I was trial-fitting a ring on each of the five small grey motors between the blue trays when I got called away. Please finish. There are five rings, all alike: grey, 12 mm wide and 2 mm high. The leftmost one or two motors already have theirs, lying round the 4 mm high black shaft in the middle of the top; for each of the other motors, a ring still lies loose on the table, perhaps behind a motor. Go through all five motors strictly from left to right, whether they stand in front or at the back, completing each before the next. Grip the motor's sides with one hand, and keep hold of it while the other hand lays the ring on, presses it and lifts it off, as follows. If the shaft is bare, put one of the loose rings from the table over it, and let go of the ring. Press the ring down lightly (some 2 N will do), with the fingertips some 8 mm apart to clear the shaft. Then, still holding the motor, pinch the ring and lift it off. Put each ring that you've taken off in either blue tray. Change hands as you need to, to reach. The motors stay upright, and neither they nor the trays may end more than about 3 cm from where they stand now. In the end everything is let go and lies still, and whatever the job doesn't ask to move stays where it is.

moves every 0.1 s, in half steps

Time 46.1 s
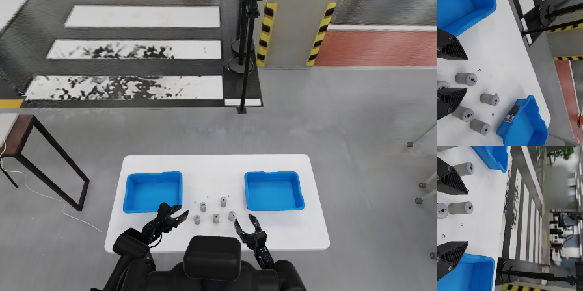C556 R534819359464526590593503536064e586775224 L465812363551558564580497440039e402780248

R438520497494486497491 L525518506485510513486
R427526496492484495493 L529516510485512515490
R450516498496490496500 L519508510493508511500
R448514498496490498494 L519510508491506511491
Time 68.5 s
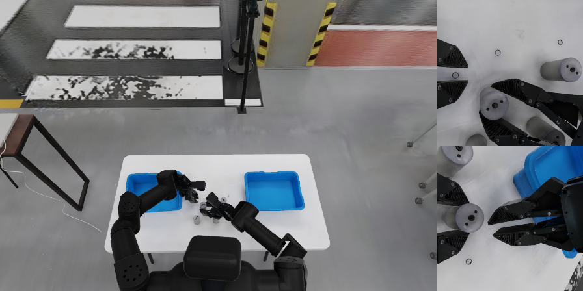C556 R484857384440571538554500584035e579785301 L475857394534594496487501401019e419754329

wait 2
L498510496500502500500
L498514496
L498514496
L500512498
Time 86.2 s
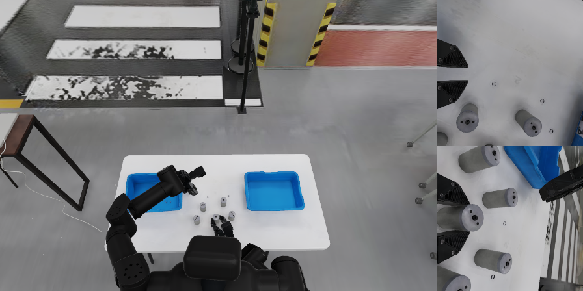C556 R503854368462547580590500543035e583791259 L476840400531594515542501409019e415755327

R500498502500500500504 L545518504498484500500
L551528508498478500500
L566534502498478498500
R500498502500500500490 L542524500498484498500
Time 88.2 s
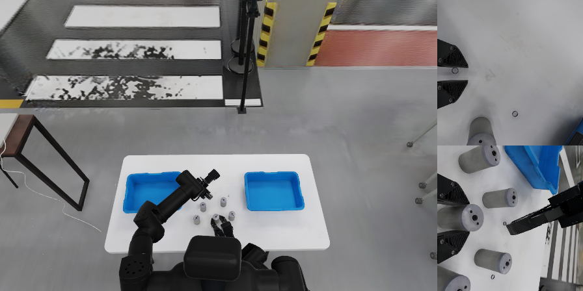C556 R503854368462547579590500543035e583791259 L493857402526594522566499425019e438766327

L494500502
hold
hold
L496508500
L496514502
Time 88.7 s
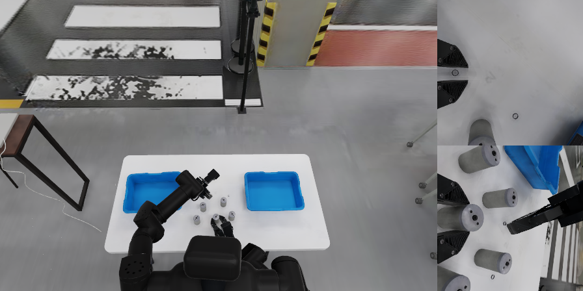C556 R503854368462547579590500543035e583791259 L493858402526594523566500425019e438766327

L494514502
L498512500
L500512500
L500512498
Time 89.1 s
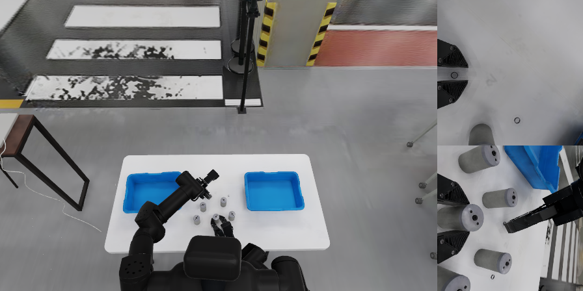C556 R503854368462547579590500543035e583791259 L492860403526594523566500425019e439766327

L500512498
L500510496
L500508496
L500504496
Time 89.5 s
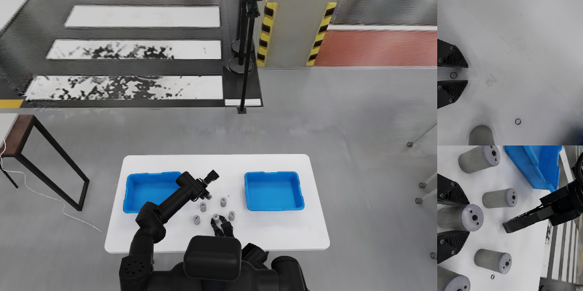C556 R503854368462547579590500543035e583791259 L492861403526594523566500425019e439766327

L500504496
L500504498500500500488
L500502498500500500488
L500502498500500500491
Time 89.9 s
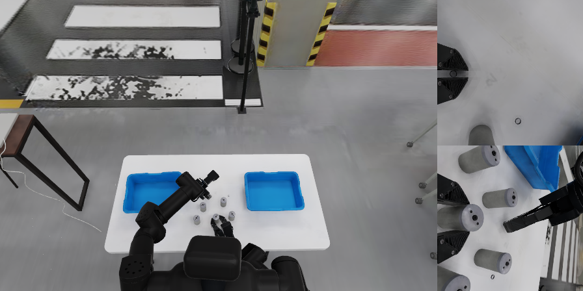C556 R503854368462547579590500543035e583791259 L492861403526594523566500425011e439767326

hold
hold
hold
L500502498500500500505
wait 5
L503476488
L508452477
L522436456
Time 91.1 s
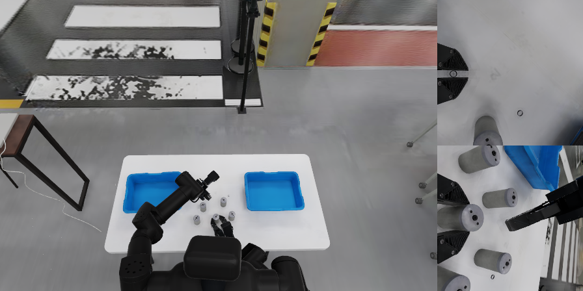C556 R503854368462547579590500543035e583791259 L493856399525594523567500426011e436768325

L533436435
L536450429
L533456439
L528464446
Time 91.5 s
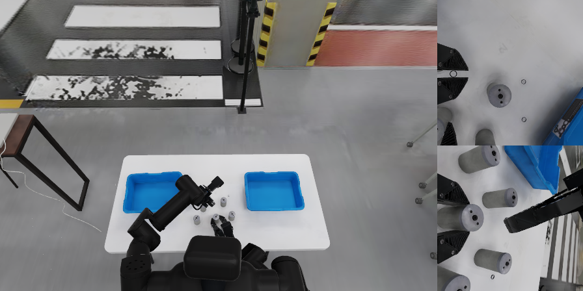C556 R503854368462547579590500543035e583791259 L498847385525594523567500425011e433773319

L529466443e499516482
L528470446e488502495
L515474459
L506484479
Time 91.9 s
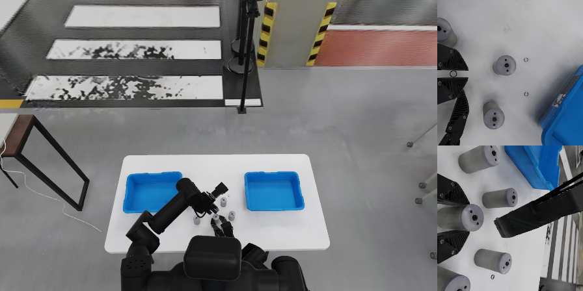C556 R503854368462547579590500543035e583791259 L503842375526594523566500425011e431775317

L508490479
L508492477
L508494477
L507494483
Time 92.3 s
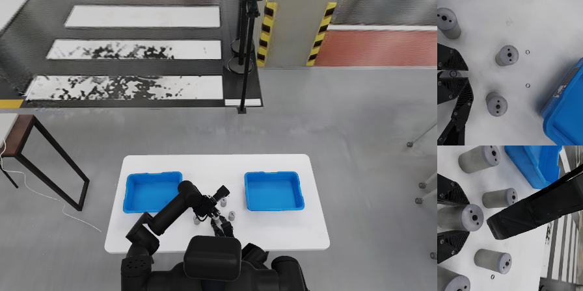C556 R503854368462547579590500543035e583791259 L505840370526594523566500425011e431776316

L505498486
L505504490
L505506490e481486512
L503504494e475478518
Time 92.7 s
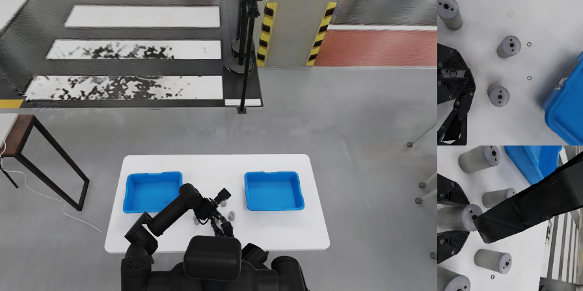C556 R503854368462547579590500543035e583791259 L506841367527594522566499425011e430776316

L492508505
L498510504
L500506502
Le491488511
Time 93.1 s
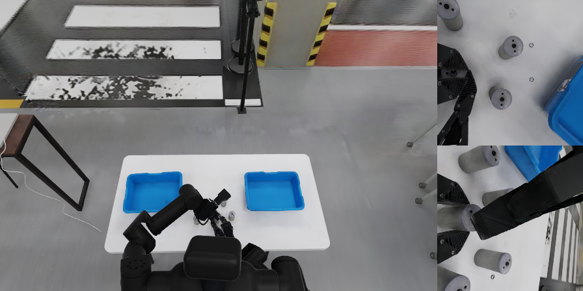C556 R503854368462547579590500543035e583791259 L506843367526594522566499425011e428775317

L498498504e491488511
L495500506
L498500504
hold
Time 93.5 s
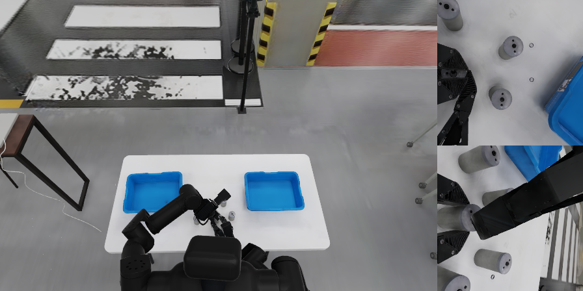C556 R503854368462547579590500543035e583791259 L506843367526594522566500425011e427773318

L498498504
L498498504
L498498504
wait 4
L498504500
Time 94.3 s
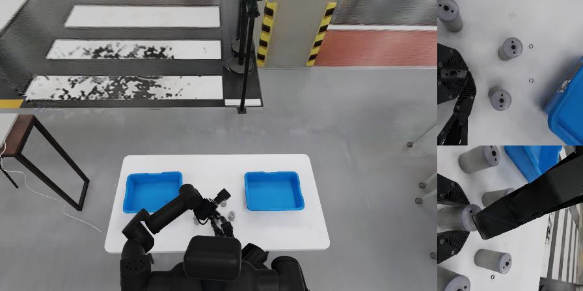C556 R503854368462547579590500543035e584791259 L506843368526594523566500425011e427773318

L494510499
L496510498
L500508498e485480515
L504506496e483476517
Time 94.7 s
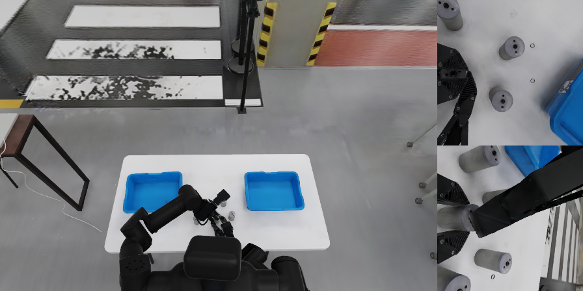C556 R503854368462547579590500543035e584791259 L505844368526594523567499425011e425772319

L496506500
L500506498
hold
Le495488508
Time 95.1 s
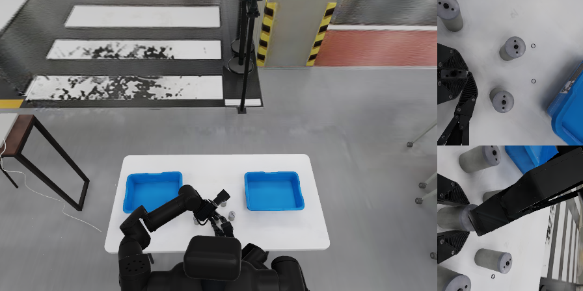C556 R503854368462547580590500543035e584791259 L505845368526594523566500425011e424770320

R500500502502500500490 Le495488508
R500500500502500500504
hold
R500500500500500500490
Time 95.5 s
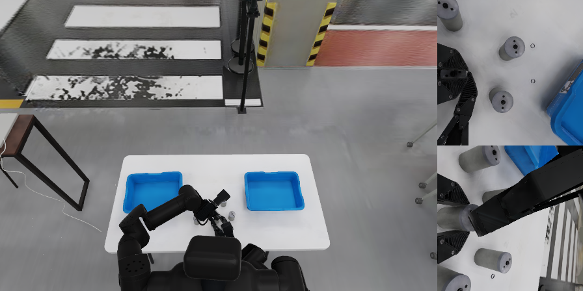C556 R503854368462547580590499543035e584791259 L506845368526594523566500425011e423769321

R500500500500500500504
L498502500500498502514
L498500500500498502508
L500496498500500500505
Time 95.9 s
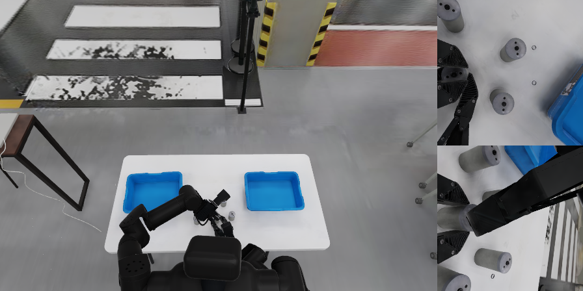C556 R503854368462547580590499543035e584791259 L505845368525594523567501426019e423768321

R498500500500500500490 L500494498
L502490498e491484511
R500500500500500500504 L502488500e491482513
L500488506
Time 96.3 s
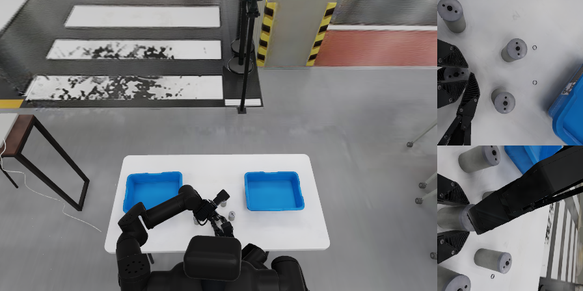C556 R503854368462547580590500543035e583791259 L504844367525594523567500426019e422767322

L504490502
L504494500500500498490
L504496502500500498490
L504498502500500500493
